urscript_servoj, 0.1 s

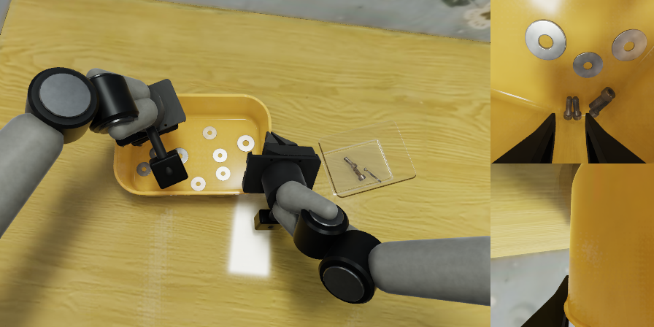R joints -65 20 -111 -90 -76 39 -48, 480 -17 65, 82 6 -57, 3 99 13, 3. L joints -40 36 -45 -81 -61 -36 -63, 521 169 40, 20 3 -98, -37 93 -5, 26. Camera 269 68 656, 28 -7 -96, -5 -100 6
servoj([-1.1309, 0.3523, -1.9404, -1.5706, -1.3273, 0.6788, -0.8329]) # right
rq_move(246) # right
servoj([-0.6901, 0.6287, -0.7843, -1.4214, -1.0629, -0.6203, -1.0938]) # left
rq_move(182) # left

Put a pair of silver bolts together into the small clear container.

servoj([-1.1315, 0.3531, -1.9420, -1.5719, -1.3242, 0.6746, -0.8364]) # right
rq_move(255) # right
servoj([-0.6891, 0.6126, -0.7823, -1.4023, -1.0809, -0.6180, -1.0904]) # left
rq_move(180) # left
